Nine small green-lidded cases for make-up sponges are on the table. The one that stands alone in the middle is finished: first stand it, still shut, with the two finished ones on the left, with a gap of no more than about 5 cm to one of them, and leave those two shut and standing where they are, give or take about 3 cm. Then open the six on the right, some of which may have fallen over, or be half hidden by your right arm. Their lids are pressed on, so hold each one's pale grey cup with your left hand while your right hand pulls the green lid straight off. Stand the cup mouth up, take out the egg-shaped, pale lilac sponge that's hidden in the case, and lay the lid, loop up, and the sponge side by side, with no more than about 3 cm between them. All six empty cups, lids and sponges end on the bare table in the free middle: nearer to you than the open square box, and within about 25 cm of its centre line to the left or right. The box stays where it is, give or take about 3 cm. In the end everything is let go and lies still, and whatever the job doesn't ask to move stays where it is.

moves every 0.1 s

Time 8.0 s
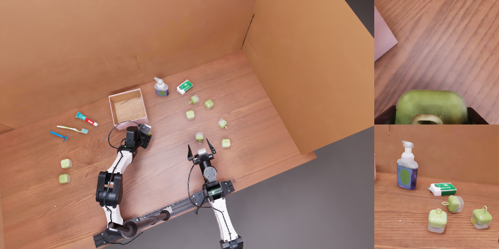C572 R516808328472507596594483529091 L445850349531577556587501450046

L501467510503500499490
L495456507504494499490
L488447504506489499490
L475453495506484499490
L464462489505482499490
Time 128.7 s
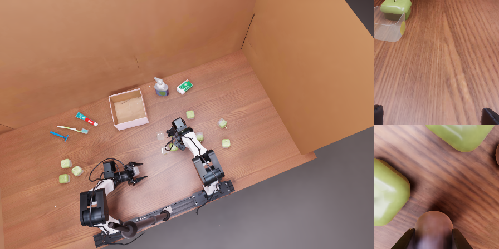C572 R495848336488599508559501581024 L443846297584543532537497407069

R497514497497500498517
R498511496497500498517
R499511495496500498509
R499511495496501498500
R499511495496500498500
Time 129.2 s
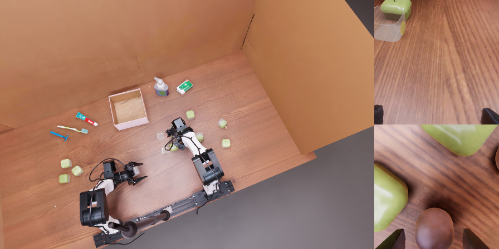C572 R495849337488599508559501581040 L443846297584543532537497407069

R499510495496500498500
R494492503500500499500
R490471512503501501500
R491458518505501502500
R492452523507501503500
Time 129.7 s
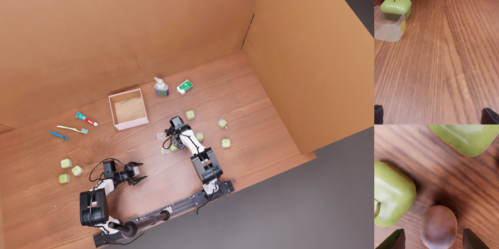C572 R494846336490599503559503581040 L443846297584543532537497407069

R495461528507497503500
R497471534507493503500
R499482538507490502500
R502493537504488501500
R503500532502488500500
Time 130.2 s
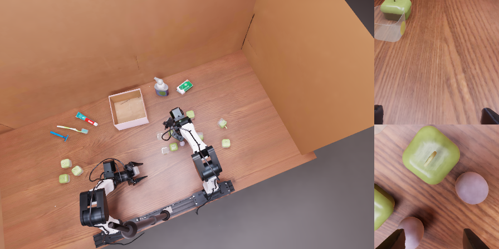C572 R493840347488599508553500585040 L443846297584543532537497407069

R502499530502489500500
R501496525502490501500
R500497521502493501500
R500500517502494501500
R500501514502496501500
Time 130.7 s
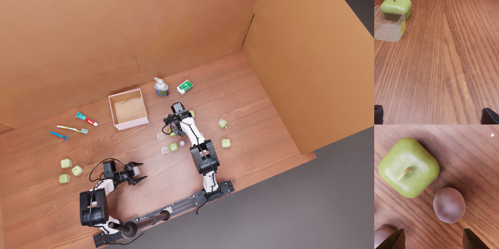C572 R493842353488599506545500589040 L443846297584543532537497407069

R500501513502497501500
R500500515503497501500
R500500517503497502500
R500500517503498502500
R500498515503498502500
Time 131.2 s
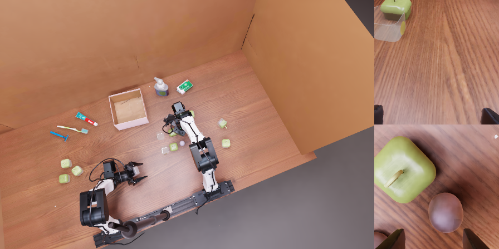C572 R494845354488599504543501590040 L443846297584543532537497407069

R499495513503499501500
R499493512503499501500
R499493512503499502500
R500494511503499501500
R500494510503500501500
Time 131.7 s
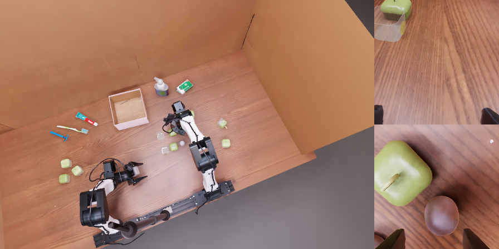C572 R493845356487599505542500591040 L443846297584543532537497407069

R500495508
R501497505
R501499504
R500500502
hold
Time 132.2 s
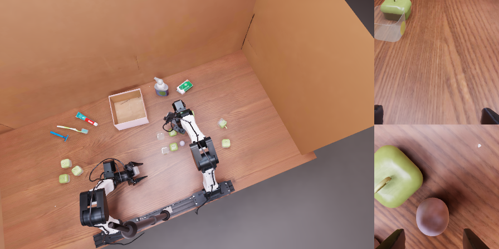C572 R494844358486599507542499591040 L443846297584543532537497407069

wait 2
R499510500498500499500
R499519499496500499500
R499524498496500498500
R499524497496500498500
R499517497497500499500
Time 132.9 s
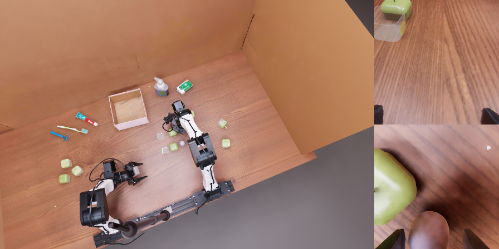C572 R493851358488599504542502591040 L443846297584543532537497407069

R500514496497500499500
R500508496
R500504496
R500502496499500500495
R499502496499500499495
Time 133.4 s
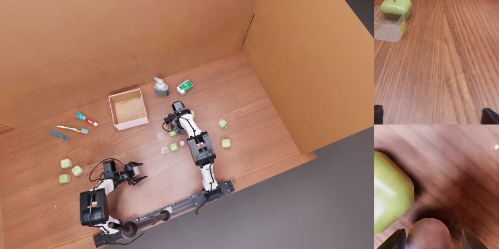C572 R493853358488599502542503591037 L443846297584543532537497407069

R499502496499500499495
R500502496499500500495
R501502497499500500495
R501502496499500499495
R500502496499500499495
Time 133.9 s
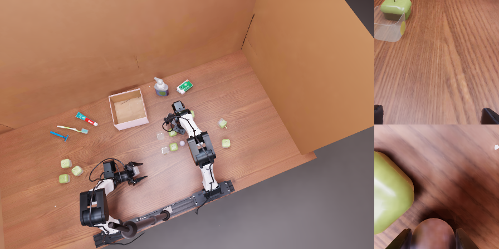C572 R493853358488599503542503591029 L443846297584543532537497407069

R501502497499500500495
R501502497499500500495
R501502497499500499495
R501502497499500499495
R501502497499500500509
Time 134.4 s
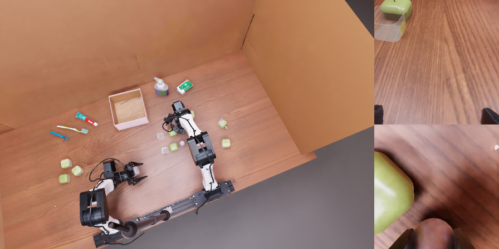C572 R493853358488599502542503591027 L443846297584543532537497407069

R501490498501500500500
R501478498503500501500
R500463500506500503500
R499449502510500504500
R494439508513502506500
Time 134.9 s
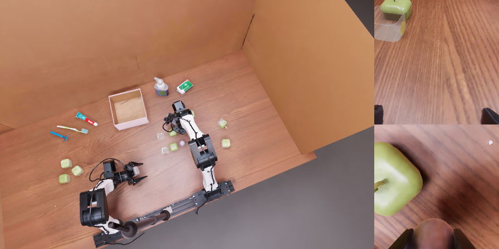C572 R494846357487599506542500591027 L443846297584543532537497407069

R490438509514503506500
R483454512509510504500
R475465517506515504500
R471475522504520503500
R472486523501523502500
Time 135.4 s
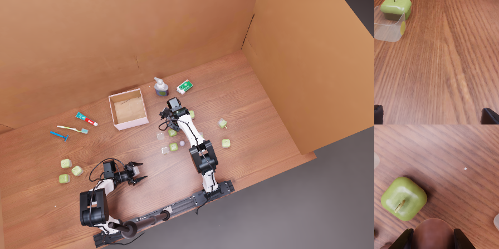C572 R486834360484598513553498585027 L443846297584543532537497407069

R477500519499525501500
R482504516499524500500
R486501514500521500500
R491500513501518501500
R494499512502514501500
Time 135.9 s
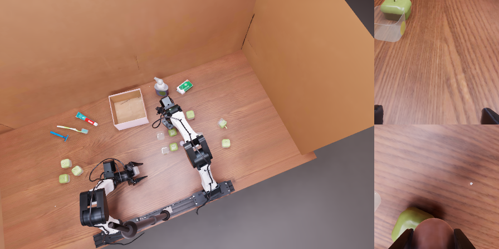C572 R481839363488599510572502569027 L443846297584543532537497407069

R495500511502512501500
R495500511503510500500
R494500511503509500500
R494500511503508500500
R494499511504507501500
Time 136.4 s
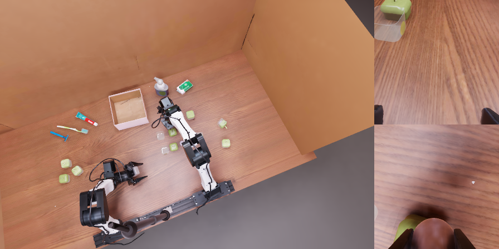C572 R480843363489599510580503561027 L443846297584543532537497407069

R495496511504505501500
R496493509504503500500
R497494507503502500500
R497494507503501500500
R497494507503501500500
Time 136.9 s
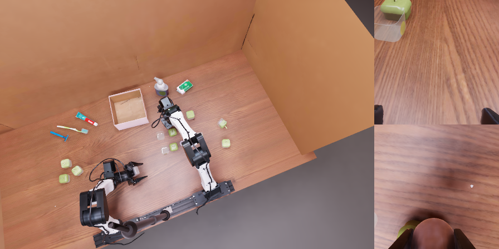C572 R480843364489599511581503558027 L443846297584543532537497407069

R497494507503501500500
R497494506
R498496504
R499498502
hold
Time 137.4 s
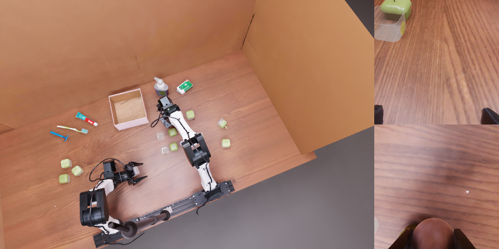C572 R479841366489598513582501557027 L443846297584543532537497407069

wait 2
R500510499498500499500
R501520499497500498500
R501527498496500497500
R501527497495500497500
R501523497496500498500
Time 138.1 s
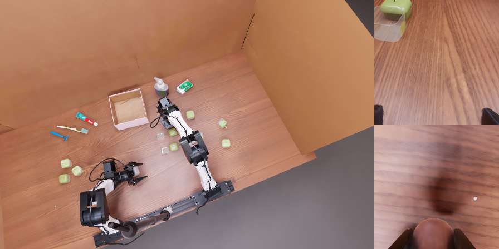C572 R479850365492599508582502557027 L443846297584543532537497407069

R501518499497500499500
R500512500
R500509499
R500505499499500500515
R501504498499500499515
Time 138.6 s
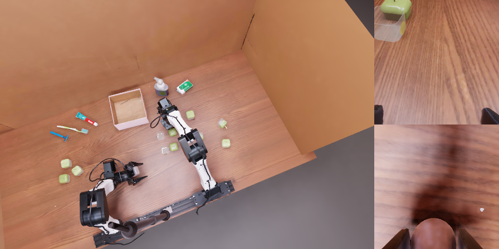C572 R479853365493599507582502557037 L443846297584543532537497407069

R501503498499500499508
R501502498
hold
hold
R498484505502500501500
R494466511504500503500
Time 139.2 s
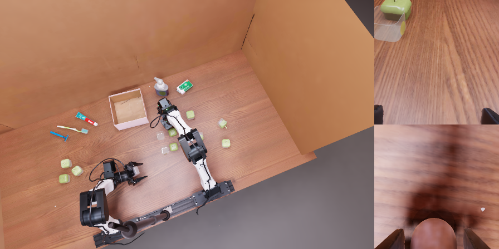C572 R479852365493600507582502557041 L443846297584543532537497407069

R496455512505500503500
R500452509506501503500
R507455507509503505505
R512453509513506507505
R518453508515508508507
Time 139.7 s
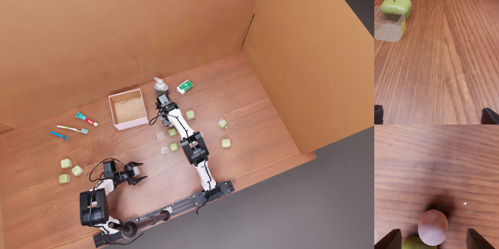C572 R478840369489598516583501556046 L443846297584543532537497407069

R526459505514510507505
R532471502511510506507
R533479499510510505505
R534485497509510504507
R533489496509510504505
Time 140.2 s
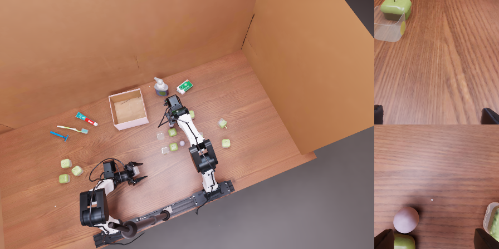C572 R487832372484593533589499546057 L443846297584543532537497407069

R533492497509509504507
R534494496509509505505
R535494498509509505506
R534493499510509505500
R532493501511509506507
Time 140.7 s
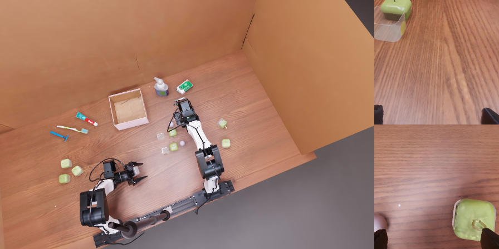C572 R498832374483586548594499535067 L443846297584543532537497407069

R531495500511509506505
R528503501509508506505
R526511501507506505500
R517521500503504504500
R510526498
